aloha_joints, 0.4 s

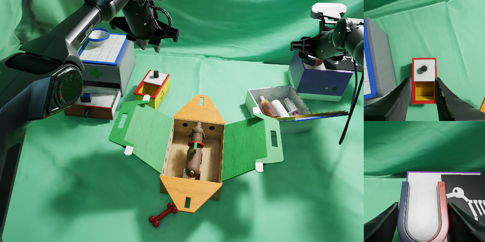R joints 0 142 -131 1 35 -2, 663 -284 122, 74 1 -67, 1 -100 0, 59. L joints -17 132 -138 5 70 -4, 554 145 169, 47 -11 -88, -22 -98 0, 30. Camera -130 16 575, 72 5 -69, 10 -99 4
[-0.293, 2.308, -2.402, 0.079, 1.213, -0.071, 0.30, 0.001, 2.487, -2.290, 0.023, 0.604, -0.038, 0.59]

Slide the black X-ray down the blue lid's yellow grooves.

[-0.293, 2.308, -2.402, 0.079, 1.213, -0.071, 0.30, 0.003, 2.485, -2.284, 0.020, 0.599, -0.034, 0.74]
